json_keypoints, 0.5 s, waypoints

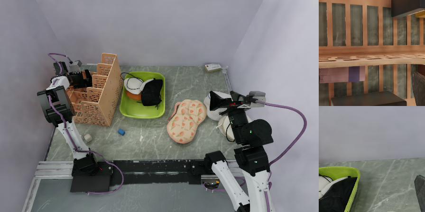R 191 -270 430, 97 13 20, 18 -96 -20, 90. L 504 398 84, 67 -36 -65, -14 -92 37, 87. Camera -188 1 957, 52 -4 -85, -2 -100 4
{"right": {"points": [74.2, -286.5, 405.6, 181.0, -217.4, 440.8, 200.3, -323.3, 418.7]}, "left": {"points": [423.6, 441.8, 161.9, 496.8, 349.3, 104.0, 511.9, 447.7, 64.8]}}

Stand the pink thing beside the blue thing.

{"right": {"points": [74.2, -286.5, 405.5, 180.9, -217.4, 440.9, 200.2, -323.4, 418.7]}, "left": {"points": [422.3, 444.0, 162.3, 494.9, 351.5, 103.8, 510.3, 450.0, 64.9]}}
